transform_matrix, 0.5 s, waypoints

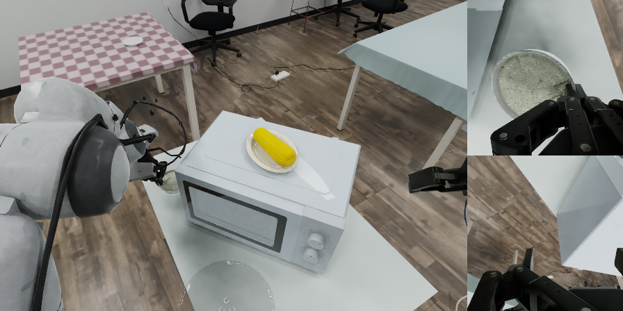R 346 -336 407, 47 -1 -88, 4 100 1, 88. L 630 305 84, 11 -24 -97, -6 97 -25, 5. Camera 11 13 826, 71 4 -70, 3 -100 -3
right matrix: -0.880 0.036 0.474 0.346 0.036 0.999 -0.008 -0.336 -0.474 0.010 -0.881 0.407; gripper: 0.088
left matrix: -0.992 -0.062 0.110 0.630 -0.087 0.967 -0.238 0.305 -0.092 -0.246 -0.965 0.084; gripper: 0.005

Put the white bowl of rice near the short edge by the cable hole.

left matrix: -0.995 0.000 0.101 0.555 -0.026 0.966 -0.257 0.332 -0.097 -0.258 -0.961 0.095; gripper: 0.000
